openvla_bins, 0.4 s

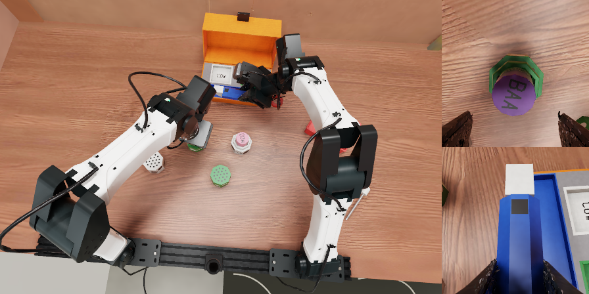R 66 -158 804, -66 8 74, 21 -94 29, 32. L -78 -36 757, 4 10 99, 95 30 -7, 61. Camera 814, 1 -32 -95

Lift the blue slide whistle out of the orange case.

154 199 104 122 132 136 56 128 128 128 128 128 128 168
